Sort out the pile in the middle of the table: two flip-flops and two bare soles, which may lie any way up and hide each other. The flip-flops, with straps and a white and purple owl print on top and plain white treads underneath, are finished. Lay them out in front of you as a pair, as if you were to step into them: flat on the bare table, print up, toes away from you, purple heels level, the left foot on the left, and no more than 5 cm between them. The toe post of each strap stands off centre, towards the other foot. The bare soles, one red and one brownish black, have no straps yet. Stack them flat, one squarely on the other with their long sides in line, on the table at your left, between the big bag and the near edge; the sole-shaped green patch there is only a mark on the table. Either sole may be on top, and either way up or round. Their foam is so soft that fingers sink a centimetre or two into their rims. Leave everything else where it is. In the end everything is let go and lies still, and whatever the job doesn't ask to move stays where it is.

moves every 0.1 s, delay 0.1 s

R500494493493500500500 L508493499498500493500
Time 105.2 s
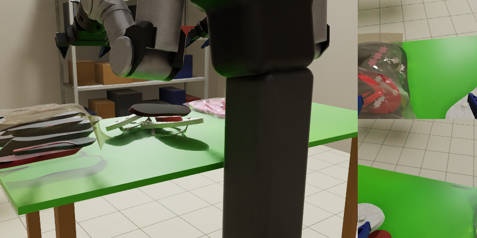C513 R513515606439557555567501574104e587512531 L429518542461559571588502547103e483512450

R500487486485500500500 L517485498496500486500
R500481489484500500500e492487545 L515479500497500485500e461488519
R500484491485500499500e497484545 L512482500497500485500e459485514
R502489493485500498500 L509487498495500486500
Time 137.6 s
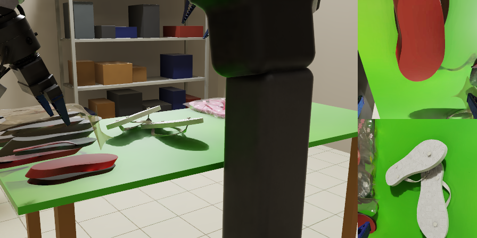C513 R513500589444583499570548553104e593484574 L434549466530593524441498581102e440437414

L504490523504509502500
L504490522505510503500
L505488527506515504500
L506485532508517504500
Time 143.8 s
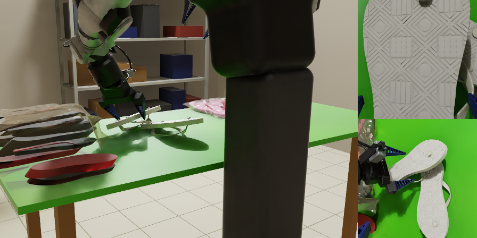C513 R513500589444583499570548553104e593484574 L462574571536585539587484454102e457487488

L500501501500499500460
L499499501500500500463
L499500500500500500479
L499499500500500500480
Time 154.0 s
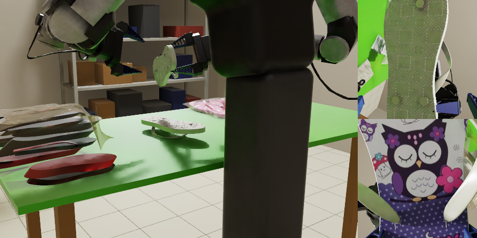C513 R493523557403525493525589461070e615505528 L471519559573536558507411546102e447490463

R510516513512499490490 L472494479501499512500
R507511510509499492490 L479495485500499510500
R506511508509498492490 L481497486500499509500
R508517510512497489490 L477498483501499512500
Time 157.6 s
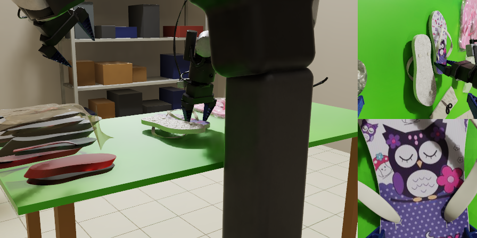C513 R516581583484596520580501560070e587500559 L432515533536570562557431544102e437475436

hold
hold
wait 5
R500500500500500499525
R500500500500500499525
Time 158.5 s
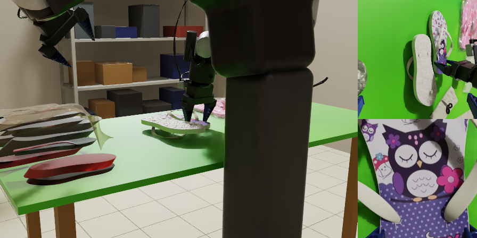C513 R516582583484597521580500560073e587500559 L432515533536570562557431544102e437475436

R499499500500500500517
hold
hold
hold
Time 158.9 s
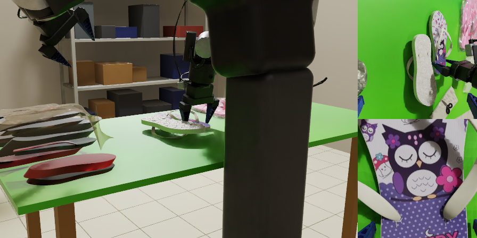C513 R516582583485597520580500560094e587500559 L432515533536570562557431544102e437475436

hold
R502482497
R504464494
R504454493
R504451492
R504450492
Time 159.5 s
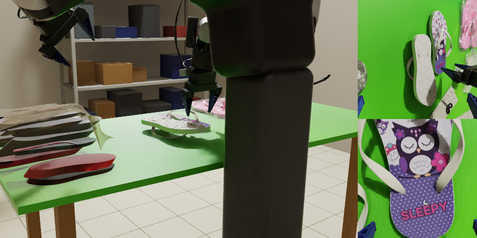C513 R519568580486597520580499560094e590498562 L432515533536570562557431544102e437475436

R504449493
R501469497
R497489501e500495506
R499498502e500496504
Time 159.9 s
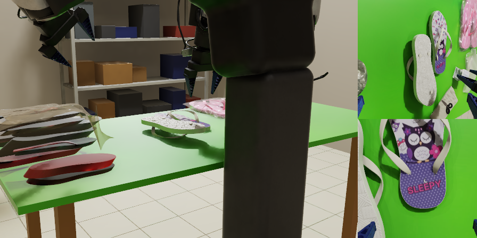C513 R520553577485597520580500560094e591495565 L432515533536570562557431544102e437475436

hold
hold
hold
R489498490501499500510
R478496481501498500510
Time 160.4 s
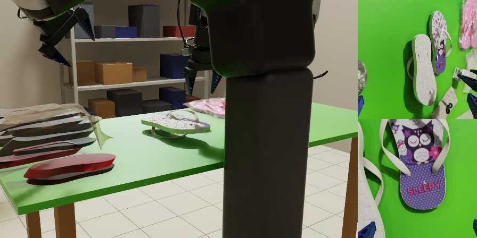C513 R519553577485597521580500560096e590494565 L432515533536570562557431544102e437475436

R479497482501497500505
R480497484502498500500e478492508
R477496480502498499500e473489509
R475495480503496499500
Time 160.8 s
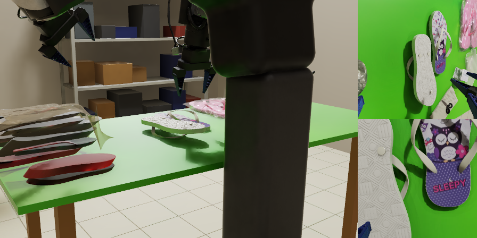C513 R510551569484596522578499562103e581494566 L432515533536570562557431544102e437475436

R483497486502497500500
R486498488
R486498489e481488507
R486498489501499500500e482484510
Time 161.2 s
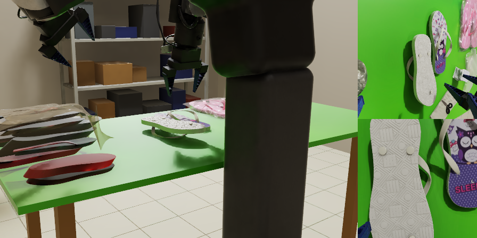C513 R503550562483596523576498565103e572493566 L432515533536570562557431544102e437475436

R490498495502498499500
R492499493
R494499494
R495500496e491486509
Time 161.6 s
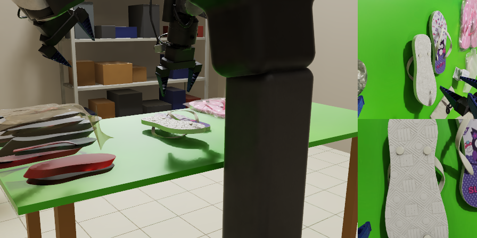C513 R498549559483596524575497566103e566489568 L432515533536570562557431544102e437475436

R495500497501500500500e491482512
R496498500
R496499496
R496499496
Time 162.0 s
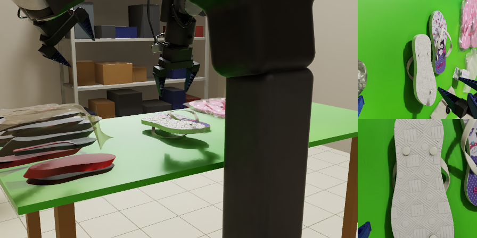C513 R497549557483595525575496566103e563484570 L432515533536570562557431544102e437475436

R498500498e494489506
Re496489507
R500500503
hold
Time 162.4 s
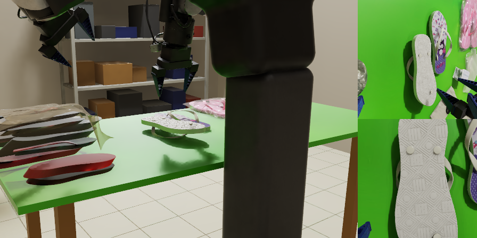C513 R496549556483595525575496566103e561482571 L432515533536570562557431544102e437475436

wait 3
R498514504
R496528508500500501500
R499531507
R498531506499500500500
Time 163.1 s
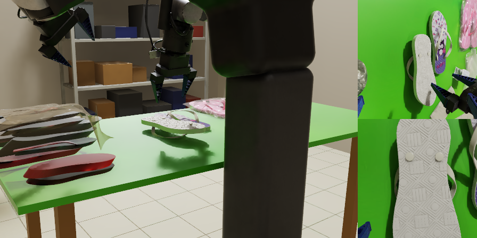C513 R494555559482595525575497566103e562484570 L432515533536570562557431544102e437475436

R496534507499500501500
R498533507
R498529506
R496526505
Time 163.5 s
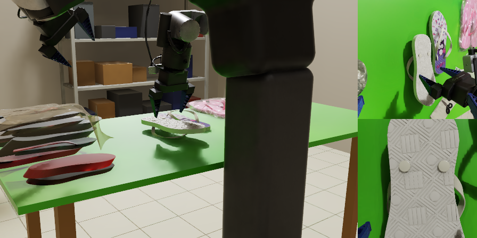C513 R492568562481595524575498566103e563487568 L432515533536570562557431544102e437475436

R498522504
R499517503
R500509501500500500460
R501503499500500500460
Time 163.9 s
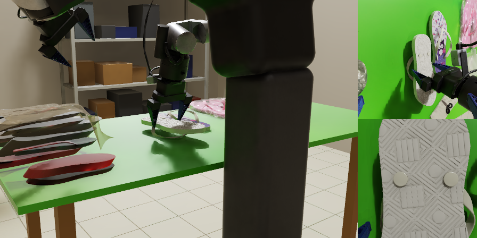C513 R491576564481595524575498566096e562489565 L432515533536570562557431544102e437475436

R501501498500500500466
R501501498500500500482
R501501498499500500485
R501501498499500500485
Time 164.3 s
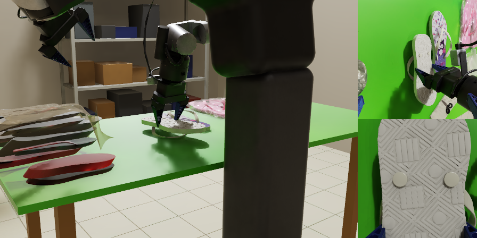C513 R491576564481595525575498566070e562489565 L432515533536570562557431544102e437475436

R501501498499500500485
R501492498
R501483498
R497470499
R495464499
R495460499
